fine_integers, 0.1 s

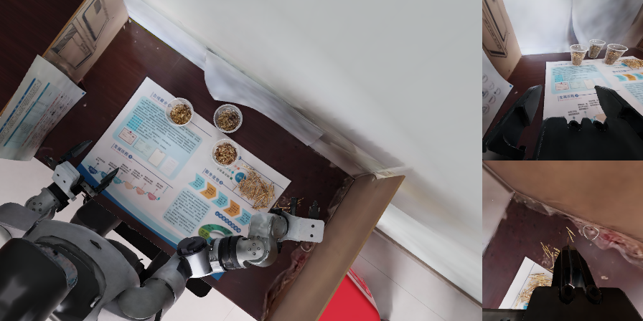R 313 -300 49, 27 -37 -89, -86 -51 -5, 1. L 165 142 76, 94 -14 -30, -15 -99 -1, 81. Camera 288 -172 1187, 5 5 -100, 61 -80 -1
31302,-29982,4876,24947,-14380,6457,94,16541,14245,7648,24656,-1982,18032,8140

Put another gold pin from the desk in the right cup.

32609,-29572,5950,26395,-12257,6428,20,16536,14252,7642,24661,-1982,18027,8140
